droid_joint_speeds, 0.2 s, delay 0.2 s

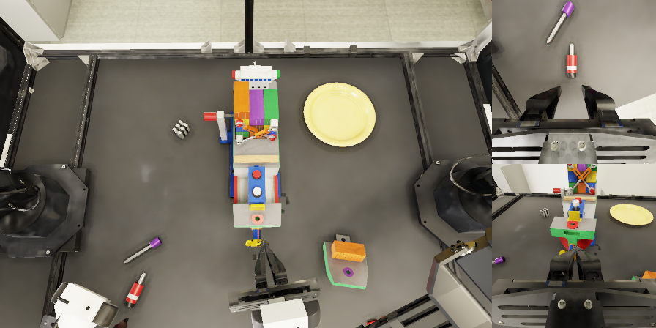R joints 35 45 -12 -61 102 129, -92 -22 112, 95 14 -29, 15 -99 -1, 0. L joints -58 7 31 18 64 -134, -215 262 61, 31 -13 -94, -39 -92 0, 37. Camera -119 9 684, 32 0 -95, -1 -100 -1

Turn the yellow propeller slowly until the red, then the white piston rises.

[0.00, 0.01, -0.01, 0.00, 0.01, -0.01, 1.00, 0.00, 0.00, 0.00, 0.00, 0.00, 0.00, 0.44]
